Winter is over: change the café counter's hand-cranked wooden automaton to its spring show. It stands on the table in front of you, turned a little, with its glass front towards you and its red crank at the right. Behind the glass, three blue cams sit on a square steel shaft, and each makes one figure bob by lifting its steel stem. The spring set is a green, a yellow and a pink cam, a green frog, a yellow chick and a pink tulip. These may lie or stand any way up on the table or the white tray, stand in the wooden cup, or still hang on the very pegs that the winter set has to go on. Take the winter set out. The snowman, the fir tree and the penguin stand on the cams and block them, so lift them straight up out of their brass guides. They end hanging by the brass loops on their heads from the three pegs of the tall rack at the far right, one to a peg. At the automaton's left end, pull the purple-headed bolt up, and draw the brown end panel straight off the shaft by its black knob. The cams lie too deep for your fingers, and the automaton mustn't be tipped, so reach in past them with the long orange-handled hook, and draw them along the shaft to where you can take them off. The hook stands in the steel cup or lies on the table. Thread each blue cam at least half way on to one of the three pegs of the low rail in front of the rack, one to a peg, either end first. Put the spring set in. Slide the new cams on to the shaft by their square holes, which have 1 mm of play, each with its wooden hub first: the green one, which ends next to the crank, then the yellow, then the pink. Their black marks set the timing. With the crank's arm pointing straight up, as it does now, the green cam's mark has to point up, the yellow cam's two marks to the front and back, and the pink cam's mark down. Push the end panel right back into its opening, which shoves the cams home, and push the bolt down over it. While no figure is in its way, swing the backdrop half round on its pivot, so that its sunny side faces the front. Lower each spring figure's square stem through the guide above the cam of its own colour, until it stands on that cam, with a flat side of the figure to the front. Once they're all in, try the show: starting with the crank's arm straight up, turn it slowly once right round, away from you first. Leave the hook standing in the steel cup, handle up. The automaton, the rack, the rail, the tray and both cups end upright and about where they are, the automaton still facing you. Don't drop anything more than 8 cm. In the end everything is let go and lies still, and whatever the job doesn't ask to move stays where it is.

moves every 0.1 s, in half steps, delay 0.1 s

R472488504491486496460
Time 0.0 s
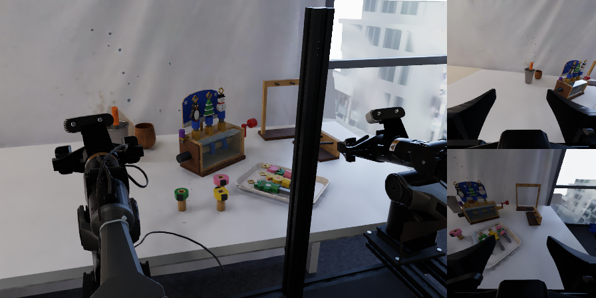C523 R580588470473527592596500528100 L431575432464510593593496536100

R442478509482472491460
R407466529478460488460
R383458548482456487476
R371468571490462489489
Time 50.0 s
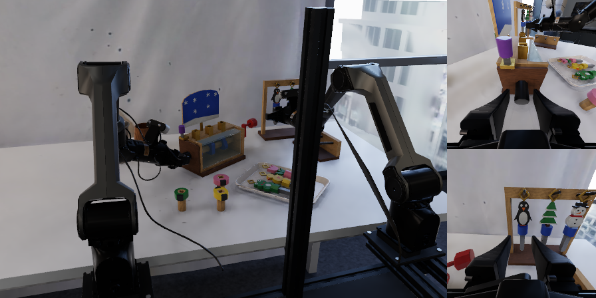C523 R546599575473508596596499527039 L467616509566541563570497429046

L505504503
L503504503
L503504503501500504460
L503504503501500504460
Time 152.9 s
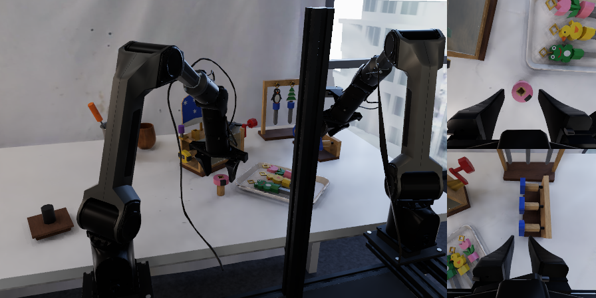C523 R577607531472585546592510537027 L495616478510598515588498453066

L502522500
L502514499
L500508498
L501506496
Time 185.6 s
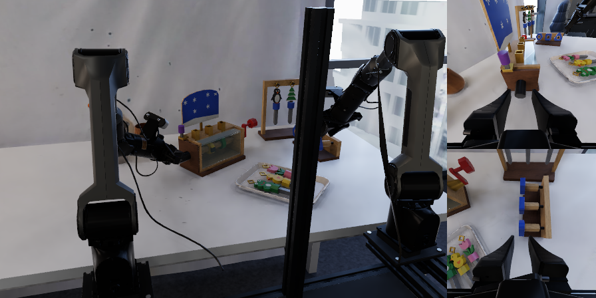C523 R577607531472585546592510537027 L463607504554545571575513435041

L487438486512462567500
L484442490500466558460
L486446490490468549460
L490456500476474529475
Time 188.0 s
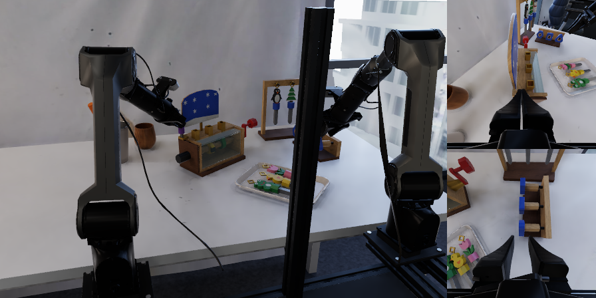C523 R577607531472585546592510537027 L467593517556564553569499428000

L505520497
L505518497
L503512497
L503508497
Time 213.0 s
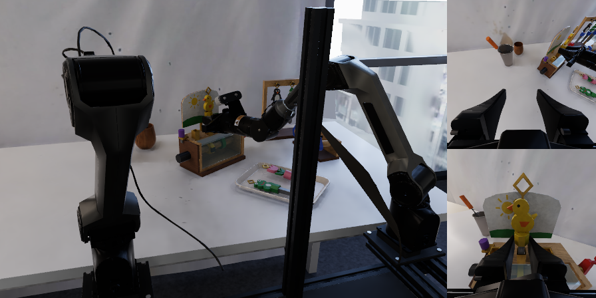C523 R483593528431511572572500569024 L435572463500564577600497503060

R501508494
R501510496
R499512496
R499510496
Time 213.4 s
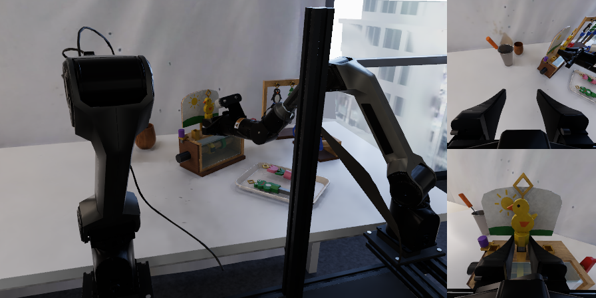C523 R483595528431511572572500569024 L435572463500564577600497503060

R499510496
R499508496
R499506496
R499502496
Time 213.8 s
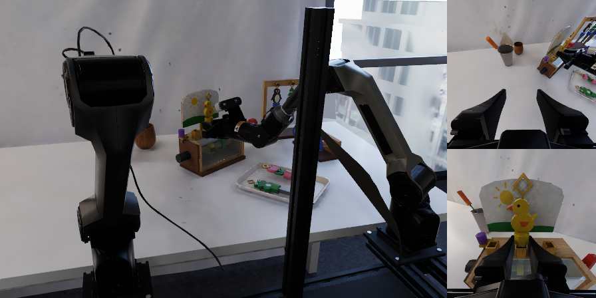C523 R484597528431511572572500569024 L435572463500564577600497503060

R499502496
R499502496
R499502496
R499502496
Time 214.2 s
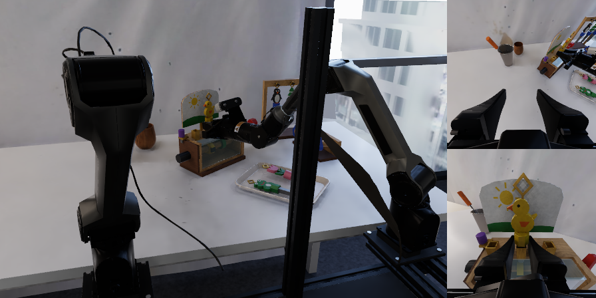C523 R484597528431510572572500569024 L435572463500564577600497503060

R499502496
R499502498
hold
R499502498500498498514
R500502498500498498514
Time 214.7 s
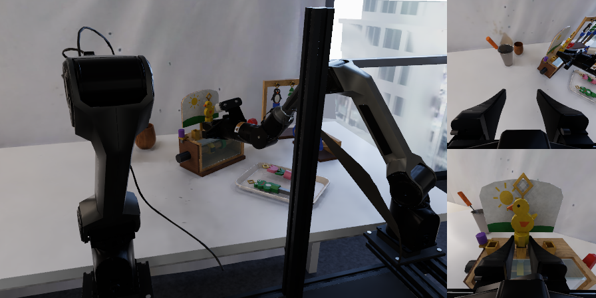C523 R484597528431510572572500569024 L435572463500564577600497503060

R500502498500500498511
R498490501
R497480505
R499480506
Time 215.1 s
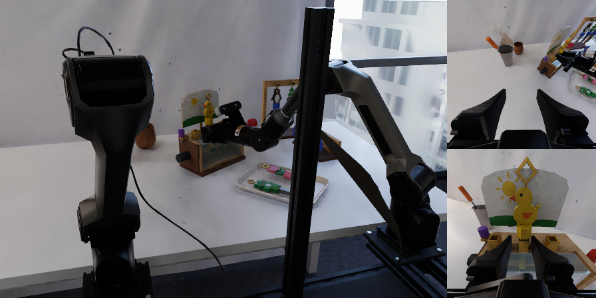C523 R483600527431513571571500570036 L435572463500564577600497503060

R499482506
R514482493
R528482478
R552486457498502500500
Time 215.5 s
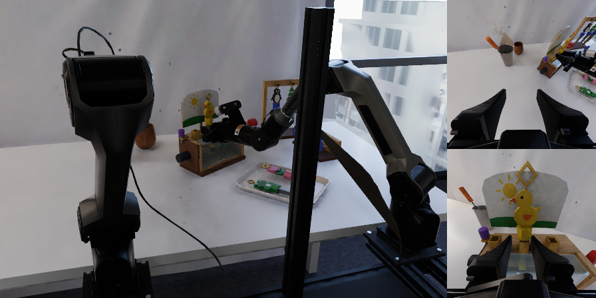C523 R484599526431512571571499570036 L435572463500564577600497503060

R570490443497502495500
R585506447486502472512
R595520457476502453512
R605534466466500436506
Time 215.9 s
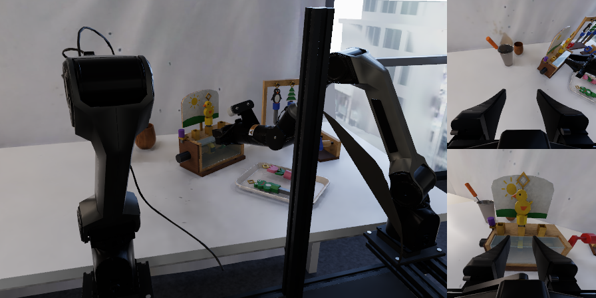C523 R495599518432522570572496570044 L435572463500564577600497503060

R613548466461500431500
R617556461456496427500
R618558457454494429500
R618554455451492430500
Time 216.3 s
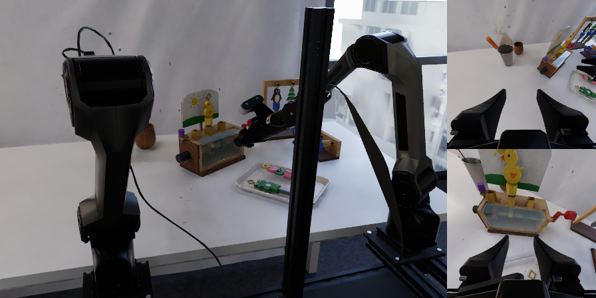C523 R513606512447559561568486572047 L435572463500564577600497503060

R615546458450490434500
R611540457447488438500
R609538457442490443500
R601534459442492449500
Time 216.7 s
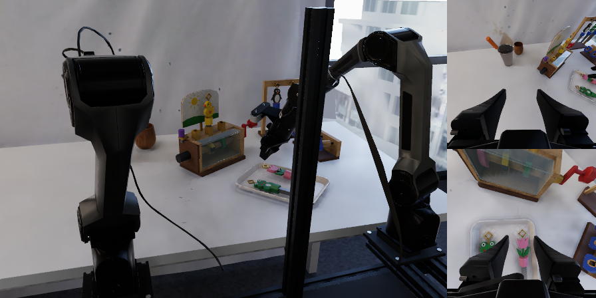C523 R532614504472588537557484581047 L435572463500564577600497503060

R592536461443492455500
R572532466453494466500
R556524474463496474500
R535516484477498484500
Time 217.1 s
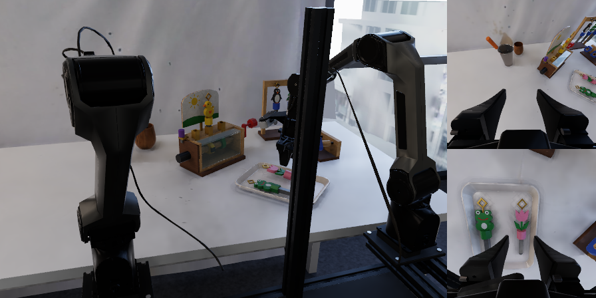C523 R546617498492599510551496586047 L435572463500564577600497503060

R521510491488500491500
R512508495495500495500
R509506498
R508506500
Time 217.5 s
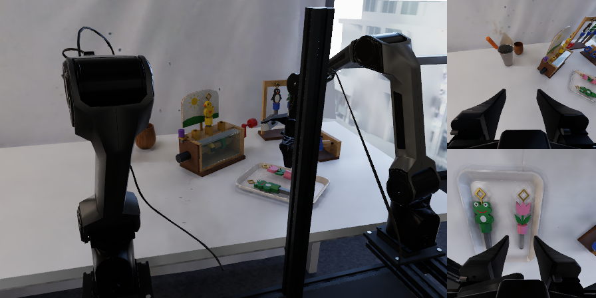C523 R548618497496600504551499586047 L435572463500564577600497503060

R508506500
R506506499
R506504499
R504502499
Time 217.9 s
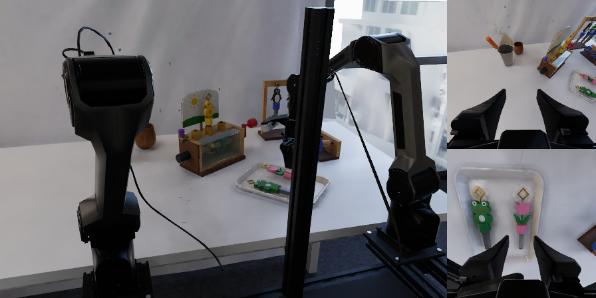C523 R548619497496600504550499586047 L435572463500564577600497503060

hold
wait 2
R500518500
R500534502500502500500
R500548502
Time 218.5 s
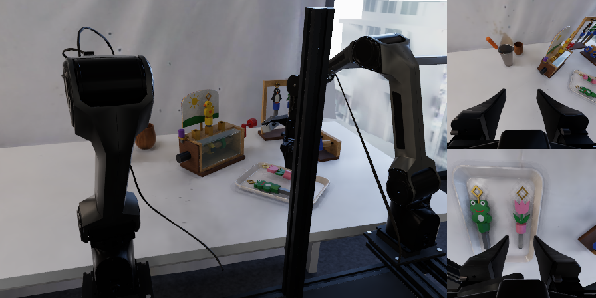C523 R549620497497600503551499586047 L435572463500564577600497503060

R499552504
R497546503
R497538503
R495528503
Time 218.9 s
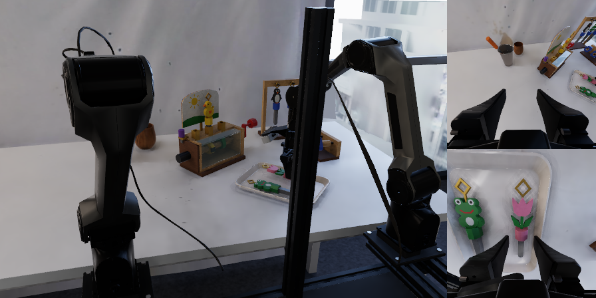C523 R549628496498600502551499586047 L435572463500564577600497503060

R495520503
R496512501
R496506501
R496504499
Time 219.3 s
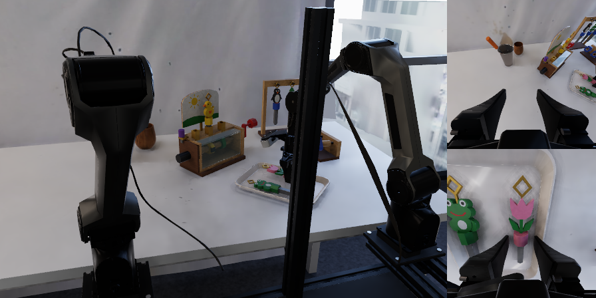C523 R549631497498600502551499586047 L435572463500564577600497503060

R496504499
R496504499500502502460
R496504499500502502460
R496502499500500502467
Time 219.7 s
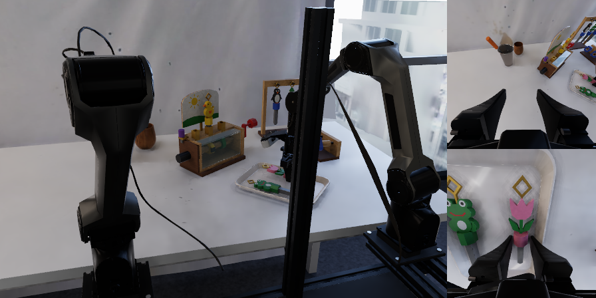C523 R549631497498600502551499586029 L435572463500564577600497503060

R498502500502500500477
R498502500500500500477
R498502500500500500477
R498486500
R500470500
R492444498509502506490
R484418498517502514490
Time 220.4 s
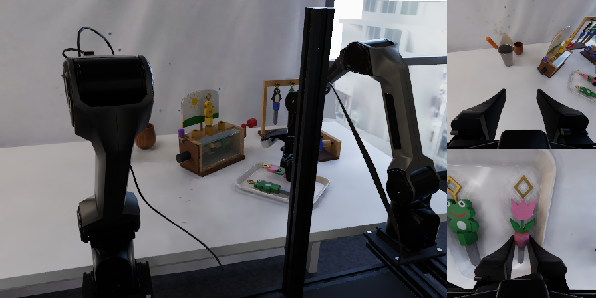C523 R549630497497600503551499586024 L435572463500564577600497503060

R446406511534504529490
R414408524547504542490
R380416543554504550490
R363420555553504554490
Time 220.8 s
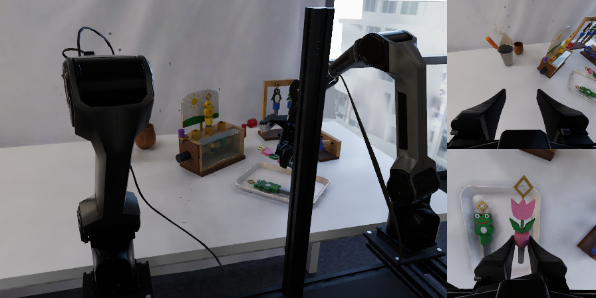C523 R541618499483596520554492584024 L435572463500564577600497503060

R357414556550504556490
R359406554548506557490
R363394547545506558490
R364386541544506562490
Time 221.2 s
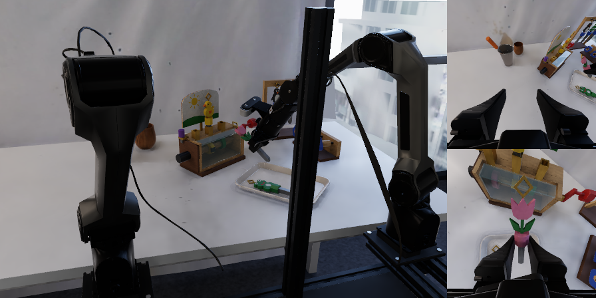C523 R517608507458579545558486580024 L435572463500564577600497503060

R371374530544506564490
R377364523544506566490
R382360519541506568490
R389358516541506570490
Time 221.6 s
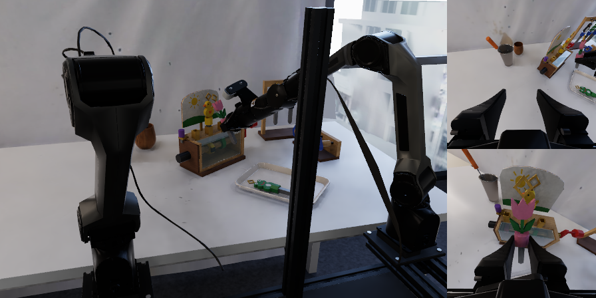C523 R496591512438549561565489575024 L435572463500564577600497503060

R396384522534506564490
R402408530529506557490
R432452527521506540490
R458484521514504526490
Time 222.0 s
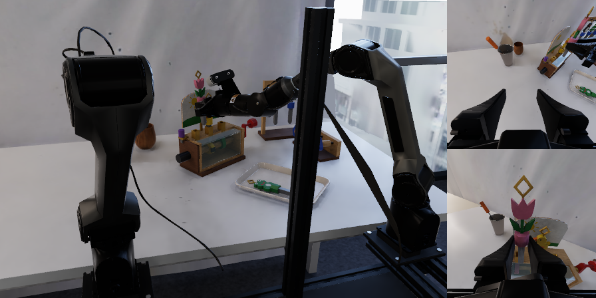C523 R478577516429517569569497572024 L435572463500564577600497503060

R481498512507502514490
R490500508506500510490
R493486502504500507490
R494476501507500506490
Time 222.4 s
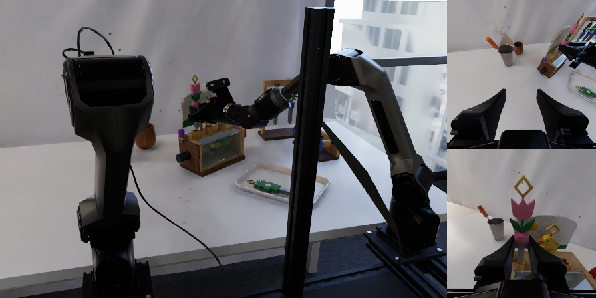C523 R475581518430511571571500570024 L435572463500564577600497503060

R494472501505500503490
R494474501505500503490
R496474501505500503490
R496474501505498503490
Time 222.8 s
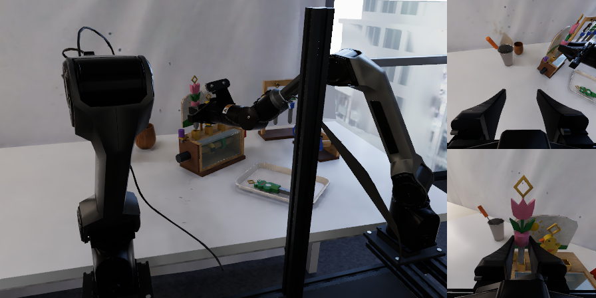C523 R474581518430510571571500570024 L435572463500564577600497503060

R496476501505498503490
R498480501
R498484501
R500488500
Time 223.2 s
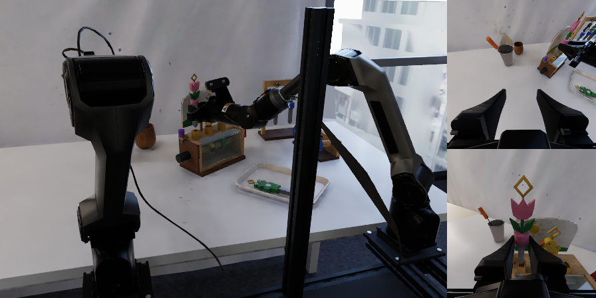C523 R474580518430509571571500571024 L435572463500564577600497503060

R500492500
R502494500
R502494500
R502496500
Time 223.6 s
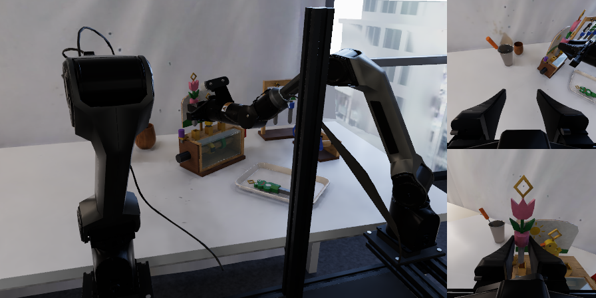C523 R473579518429508570570499571024 L435572463500564577600497503060

hold
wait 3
R502504500
R500508500500502498490
R502512500500504498490
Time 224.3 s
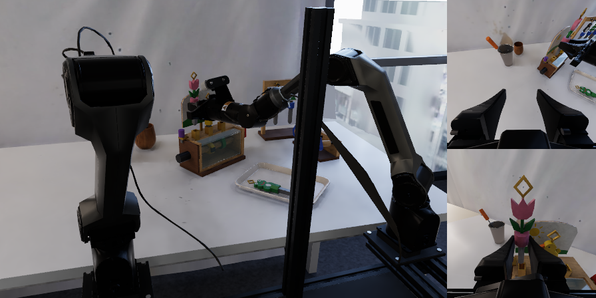C523 R474578518429507570571500571024 L435572463500564577600497503060

R502516500499504498490
R500516500
R499516498
R497522495
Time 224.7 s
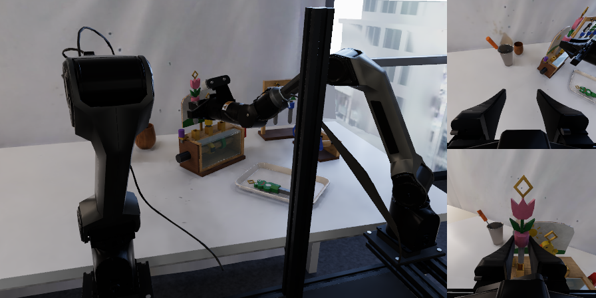C523 R474578519431507572572500570024 L435572463500564577600497503060

R495530495
R495528495
R495534495
R496540493
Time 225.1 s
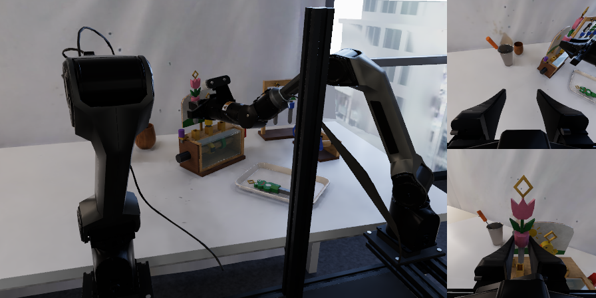C523 R474578519431506572572500569024 L435572463500564577600497503060

R496538493
R495540495
R495540495
R495536495
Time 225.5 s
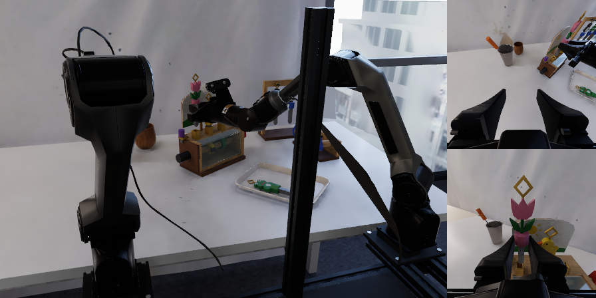C523 R475580519431506572572499569024 L435572463500564577600497503060

R493532494
R493528494
R493524494
R493522494
